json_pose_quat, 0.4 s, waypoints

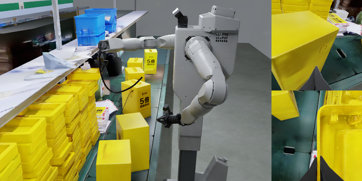R 685 -113 562, -1 50 -87, 99 10 5, 4. L 231 232 349, 85 -43 -31, -40 -90 17, 0. Base. Camera 216 1871 1153, 9 -93 -34, -99 -10 0
{"right": {"position": [0.685, -0.113, 0.562], "rotation": [0.175, -0.644, -0.720, -0.188], "gripper": 0.004}, "left": {"position": [0.231, 0.232, 0.349], "rotation": [0.190, 0.800, -0.117, 0.557], "gripper": 0.000}, "base": [0.000, 0.000, 0.000]}

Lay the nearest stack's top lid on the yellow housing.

{"right": {"position": [0.543, -0.071, 0.576], "rotation": [0.189, -0.563, -0.786, -0.174], "gripper": 0.000}, "left": {"rotation": [0.190, 0.799, -0.117, 0.558]}}
